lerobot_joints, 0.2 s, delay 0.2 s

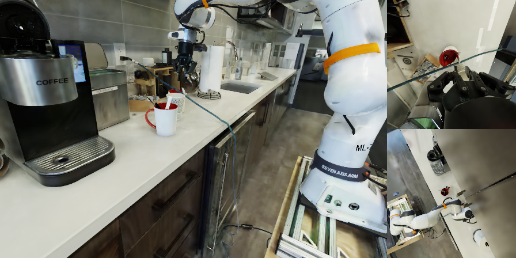R joints -20 26 7 -82 6 107 -106, 668 -141 173, -2 15 -99, -100 2 2, 30. Camera 85 642 342, 49 -77 -40, -83 -56 6
{"j1.pos": -20.4, "j2.pos": 26.3, "j3.pos": 7.0, "j4.pos": -82.2, "j5.pos": 5.8, "j6.pos": 106.9, "j7.pos": -105.7, "grip.pos": 35}

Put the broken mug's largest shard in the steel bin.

{"j1.pos": -21.0, "j2.pos": 30.3, "j3.pos": 7.1, "j4.pos": -76.3, "j5.pos": 3.3, "j6.pos": 102.3, "j7.pos": -112.9, "grip.pos": 34}
